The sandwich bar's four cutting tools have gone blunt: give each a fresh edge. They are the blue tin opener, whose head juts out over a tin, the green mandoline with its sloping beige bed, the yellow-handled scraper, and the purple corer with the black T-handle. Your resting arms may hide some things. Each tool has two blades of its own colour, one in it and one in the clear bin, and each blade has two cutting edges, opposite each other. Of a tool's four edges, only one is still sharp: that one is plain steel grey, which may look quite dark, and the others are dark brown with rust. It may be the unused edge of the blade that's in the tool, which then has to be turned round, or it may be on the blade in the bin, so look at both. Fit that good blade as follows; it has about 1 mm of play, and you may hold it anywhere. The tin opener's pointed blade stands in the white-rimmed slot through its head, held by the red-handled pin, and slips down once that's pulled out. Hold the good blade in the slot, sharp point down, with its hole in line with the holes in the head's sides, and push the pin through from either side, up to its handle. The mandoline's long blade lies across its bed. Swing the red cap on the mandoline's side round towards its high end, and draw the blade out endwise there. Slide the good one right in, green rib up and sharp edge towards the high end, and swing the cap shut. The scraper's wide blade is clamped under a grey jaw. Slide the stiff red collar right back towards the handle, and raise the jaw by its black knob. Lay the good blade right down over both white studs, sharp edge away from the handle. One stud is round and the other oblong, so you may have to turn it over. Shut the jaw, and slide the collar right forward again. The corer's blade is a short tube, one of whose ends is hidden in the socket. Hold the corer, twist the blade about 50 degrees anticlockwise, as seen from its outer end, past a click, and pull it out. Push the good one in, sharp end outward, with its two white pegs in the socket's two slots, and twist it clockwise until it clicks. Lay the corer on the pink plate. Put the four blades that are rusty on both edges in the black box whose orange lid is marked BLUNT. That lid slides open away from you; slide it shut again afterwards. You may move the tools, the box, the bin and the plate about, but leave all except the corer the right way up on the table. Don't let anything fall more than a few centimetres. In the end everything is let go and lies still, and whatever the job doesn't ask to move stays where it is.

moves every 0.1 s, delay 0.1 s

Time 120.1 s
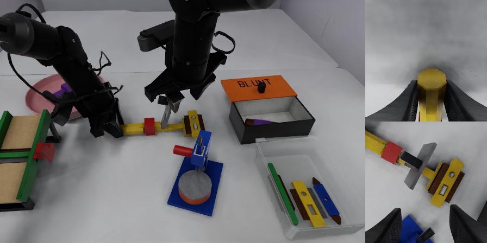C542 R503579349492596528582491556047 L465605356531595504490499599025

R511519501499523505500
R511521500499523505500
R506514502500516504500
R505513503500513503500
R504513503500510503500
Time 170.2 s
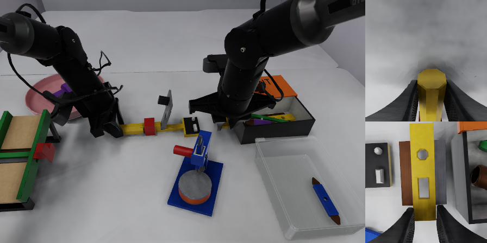C542 R525594349497596529600500509021 L465605357530595504490499599025

R489502505500500499490
R489501505
R489500505500499500490
R490499504
R491499504499499499490
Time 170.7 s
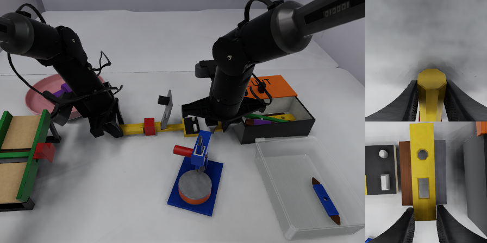C542 R522598351498596528600499510021 L465605357530595504490499599025

R490500503
R491498502
R493496501
R494494501
R495493501
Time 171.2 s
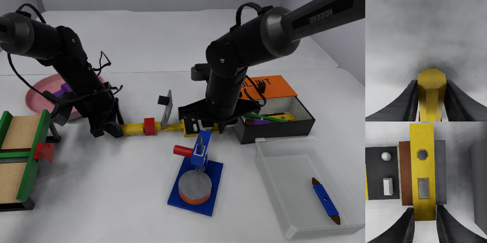C542 R520600352499596527599498510021 L465605357530595504490499599025

R495493500
R496495500
R498496500
R499497500
R499498500
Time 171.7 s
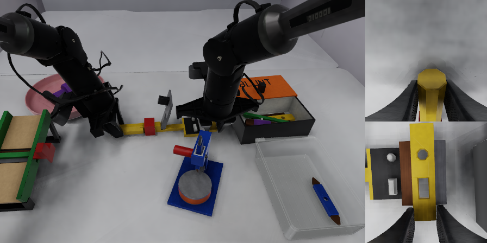C542 R519599352499596527599498511021 L465605357530595504490499599025

R499498500
R499498500
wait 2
R494500500
R489502499
R484504498
R484508497499500501490
R487510497
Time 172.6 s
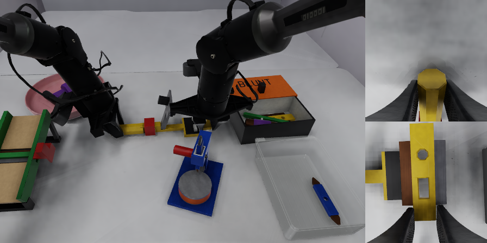C542 R515598352498596528599499511021 L465605357530595504490499599025

R490511497
R492511498
R493511498
R496512499
R498512499
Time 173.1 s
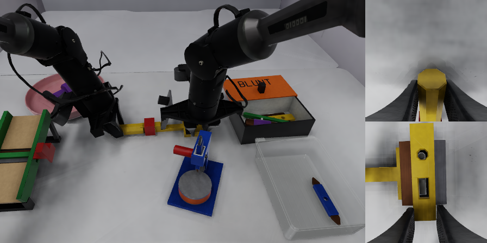C542 R511601351497596527599500511021 L465605357530595504490499599025

R500512500
R500511501
R500509502
R500508501
R501507501
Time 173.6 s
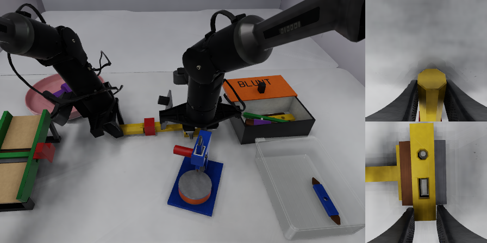C542 R511602351497596526600500510021 L465605357530595504490499599025

R501507501
R501507501
R501506500
R501504500
hold
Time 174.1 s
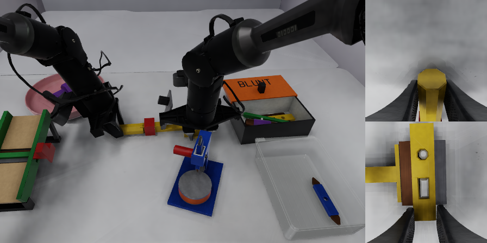C542 R511604351498596526599500510021 L465605357530595504490499599025

hold
hold
R501501500500501500514
R501501499500501500512
R501501499500501500509
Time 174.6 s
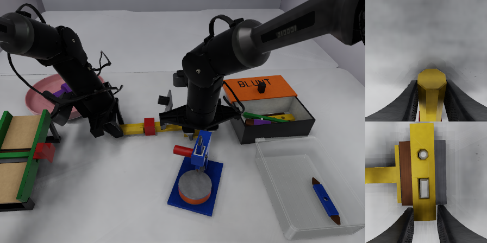C542 R511604351497596527599500510027 L465605357530595504490499599025

hold
hold
hold
R500491498
R500483495500499500500
R499470495501495499500
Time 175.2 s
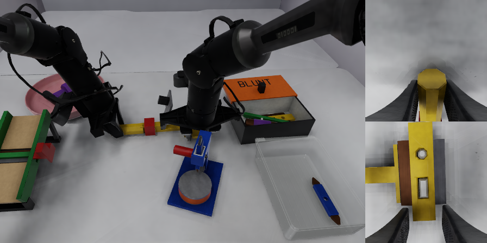C542 R511604351497596527600500510032 L465605357530595504490499599025

R498461495502492499500
R496457496502486498500
R493456500503483499500
R491458503503480498500
R491461504504478498500
